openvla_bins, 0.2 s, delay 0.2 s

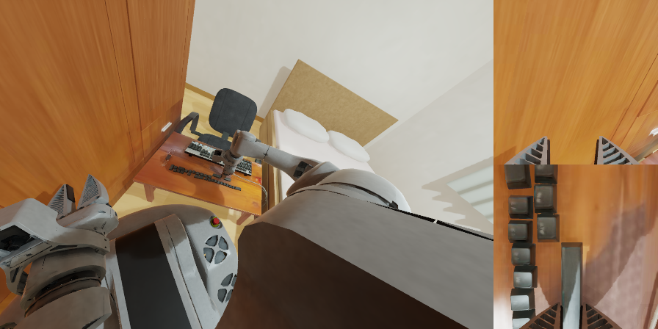R -146 72 836, -38 52 76, 12 -79 60, 13. L -390 48 323, -65 -48 59, 76 -48 44, 35. Base. Head -43 54. Camera 687, 39 -62 -67

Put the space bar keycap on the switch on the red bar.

139 111 114 124 128 128 21 128 128 128 128 128 128 76 128 128 128 128 128
